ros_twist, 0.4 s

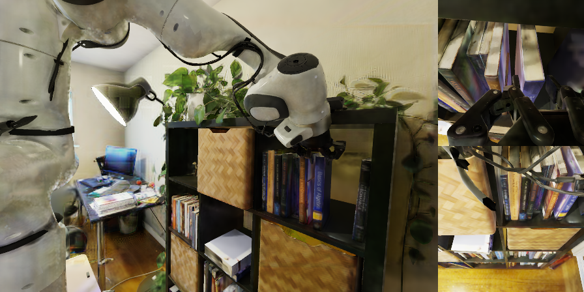R 630 -304 576, 78 4 -62, 6 -100 1, 40. Camera 16 -450 653, 72 69 -7, 69 -73 2

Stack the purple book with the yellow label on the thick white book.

twist: {linear: {x: 0.000, y: -0.001, z: -0.001}, angular: {x: 0.00, y: 0.00, z: 0.00}}
gripper: {position: 0.041}
